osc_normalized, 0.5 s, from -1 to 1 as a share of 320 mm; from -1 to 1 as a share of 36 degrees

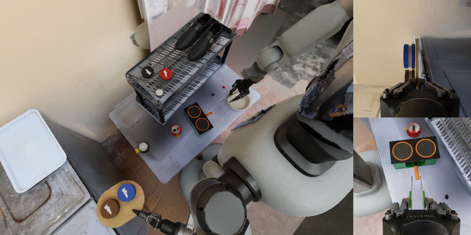R 246 -252 204, 8 30 -95, 96 -27 0, 37. L 106 458 282, 88 47 0, 1 -1 -100, 6. Camera 88 256 1091, 27 -21 -94, -62 -79 0

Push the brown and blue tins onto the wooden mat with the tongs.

[0.000, 0.000, 0.000, 0.000, 0.000, 0.000, 0.32, -0.012, 0.092, -0.002, 0.004, 0.004, 0.174, 1.00]
